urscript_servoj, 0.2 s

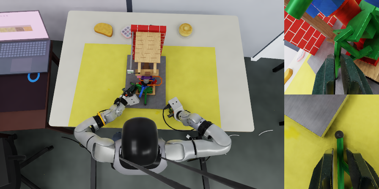R joints -19 -91 37 -35 88 34 -16, 215 -171 12, 42 29 -86, 51 -86 -4, 17. L joints -37 48 -58 -15 -6 16 18, 337 27 62, 81 -55 -18, -50 -49 -72, 7. Camera -5 0 1024, 30 -1 -96, 0 -100 1
servoj([-0.3335, -1.5801, 0.6450, -0.6130, 1.5416, 0.5865, -0.2788]) # right
rq_move(202) # right
servoj([-0.6510, 0.8328, -1.0065, -0.2562, -0.1100, 0.2844, 0.3139]) # left
rq_move(232) # left

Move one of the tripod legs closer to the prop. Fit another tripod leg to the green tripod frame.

servoj([-0.2544, -1.7620, 0.6054, -0.6827, 1.6000, 0.4784, -0.2307]) # right
rq_move(179) # right
servoj([-0.6514, 0.8328, -1.0065, -0.2576, -0.1100, 0.2871, 0.3133]) # left
rq_move(255) # left
